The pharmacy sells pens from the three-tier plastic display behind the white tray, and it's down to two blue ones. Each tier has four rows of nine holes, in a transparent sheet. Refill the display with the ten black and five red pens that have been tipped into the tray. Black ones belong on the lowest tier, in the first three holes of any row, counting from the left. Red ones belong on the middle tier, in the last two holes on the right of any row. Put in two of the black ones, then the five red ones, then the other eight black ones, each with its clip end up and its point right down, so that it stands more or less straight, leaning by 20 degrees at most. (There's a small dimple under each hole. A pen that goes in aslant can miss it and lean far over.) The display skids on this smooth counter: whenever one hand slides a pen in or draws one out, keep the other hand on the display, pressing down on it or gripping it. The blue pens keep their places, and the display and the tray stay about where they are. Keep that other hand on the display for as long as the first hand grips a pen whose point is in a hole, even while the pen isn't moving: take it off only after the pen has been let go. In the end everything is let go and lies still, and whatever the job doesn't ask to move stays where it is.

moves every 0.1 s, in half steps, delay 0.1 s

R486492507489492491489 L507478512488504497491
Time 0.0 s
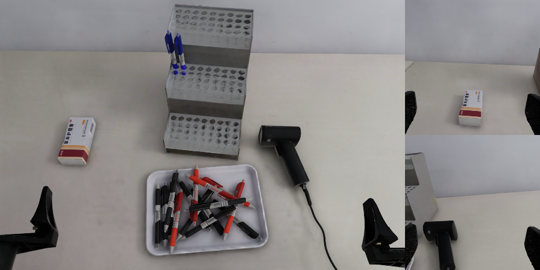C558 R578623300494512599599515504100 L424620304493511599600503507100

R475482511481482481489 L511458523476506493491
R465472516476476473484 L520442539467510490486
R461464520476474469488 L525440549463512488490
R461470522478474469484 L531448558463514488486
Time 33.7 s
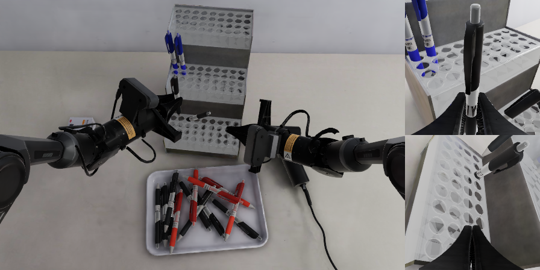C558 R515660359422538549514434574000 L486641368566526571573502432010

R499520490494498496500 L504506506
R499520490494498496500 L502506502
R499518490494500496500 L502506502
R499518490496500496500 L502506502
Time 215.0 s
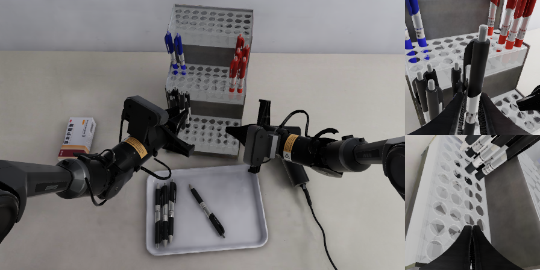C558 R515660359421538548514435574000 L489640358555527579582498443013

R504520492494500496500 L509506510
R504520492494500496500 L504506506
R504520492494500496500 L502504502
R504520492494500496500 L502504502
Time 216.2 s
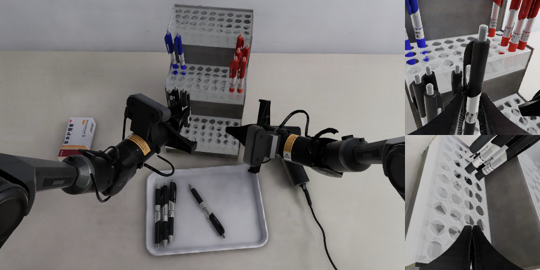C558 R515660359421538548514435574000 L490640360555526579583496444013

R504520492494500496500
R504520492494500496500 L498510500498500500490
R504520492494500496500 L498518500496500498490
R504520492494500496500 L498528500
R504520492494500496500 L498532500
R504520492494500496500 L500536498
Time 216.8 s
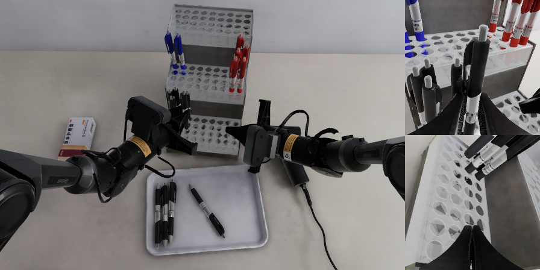C558 R515660359421538548514435574000 L490644360556526579582494444013

R504520492494500496500 L498536498
R502520492494500496500 L498532496
R504520492494500496500 L496528496
R504520492494500496500 L496526496
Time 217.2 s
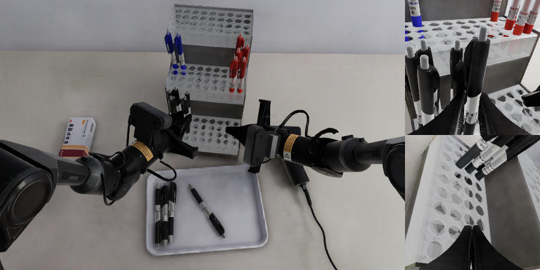C558 R515660359421538548514435574000 L490648360556526579582493444013

R504520492494500496500 L496524496
R504520492494500496500 L498522494
R504520492494500496500 L498522494
R504520492494500496500 L496522496
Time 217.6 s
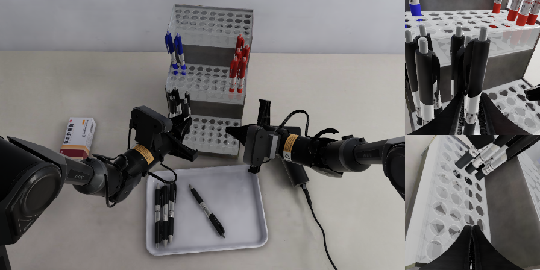C558 R515660359421538548514435574000 L490651360556526579582493444013

R504520492494500496500 L496520496
R504520492494500496500 L496512496
R504520492494500496500 L496508496
R504520492494500496500 L496506496
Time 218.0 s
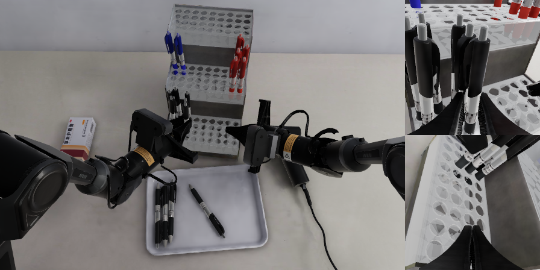C558 R515660359421538548514435574000 L490653360556526579582493444013

R504520492494500496500 L496506496
R504520492494500496500 L496506494
R504520492494500496500 L498506494
R504520492494500496500 L498504496
R504520492494500496500
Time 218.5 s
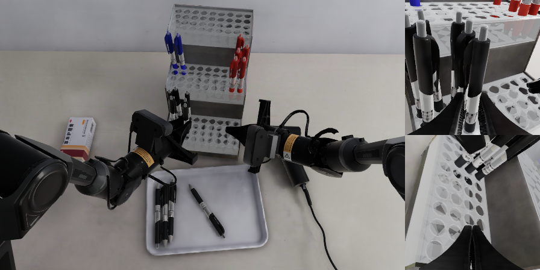C558 R515660359421538548514435574000 L490653360556526579582494444013

R504520492494500496500
R504520492494500496500
R504520492494500496500
R504520492494500496500
R504520492494500496500
R504520492494500496500 L500502498498500500514
R504520492494500496500 L500502498498500500510
R504520492494500496500 L500502500498500500507
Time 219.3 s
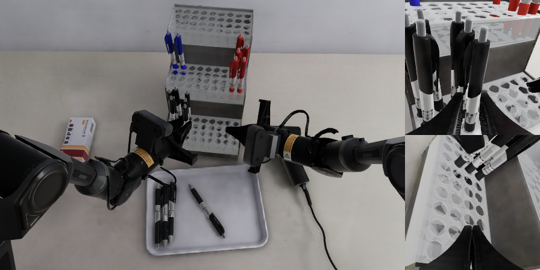C558 R515660359421538548514435574000 L490654359556527579582494443023

R502520492494500496500
R504520492494500496500
R504520492494500496500
R504520492494500496500 L491494488
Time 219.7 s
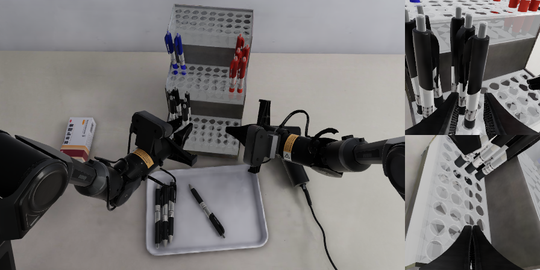C558 R515660359421538548514435574000 L490654359556527578582494444023

R504520492494500496500 L483490477502500500500
R504520492494500496500 L474490461
R504520492494500496500 L469486454504502502500
R504520492494500496500 L482488457507508512500
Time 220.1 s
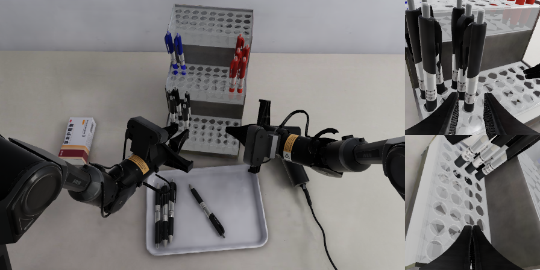C558 R515660359421538548514435574000 L487655354555530578583494444023

R504520492494500496500 L498490460507512522500
R504520492494500496500 L516498465506518532500
R504520492494500496500 L524508467502522540500
R504520492494500496500 L530514464500526544500
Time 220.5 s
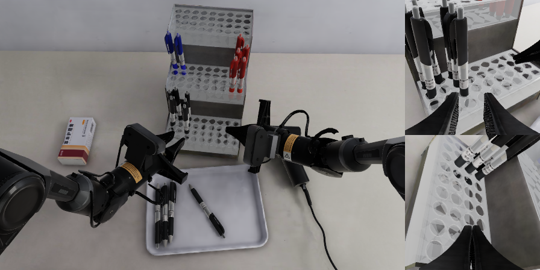C558 R515660359421538548514435574000 L486654348556536574578507438023

R504520492494500496500 L530514464502526544500
R502520492494500496500 L528510466504528544500
R502520492494500496500 L526506466504528542500
R504520492494500496500 L522504467504528542500
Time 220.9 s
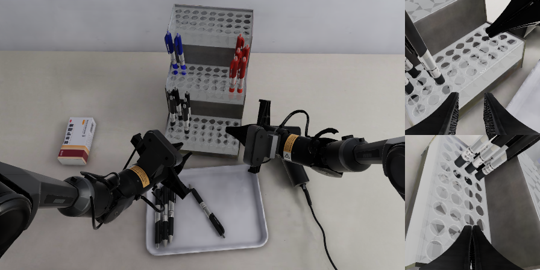C558 R515660359421538548514435574000 L490657342556549567566522428023

R504520492494500496500 L520502465506530542500
R504520492494500496500 L518502465506530542500
R504520492494500496500 L514500463506530542500
R504520492494500496500 L510498461506530540500
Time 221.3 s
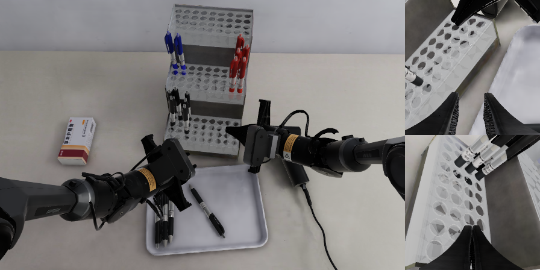C558 R515660359421538548514435574000 L493658336554561558546537419023

R504520492494500496500 L506496462506530540500
R502520492494500496500 L504496464504532540500
R504520492494500496500 L504494464504532540500
R504520492494500496500 L506500470504532540500
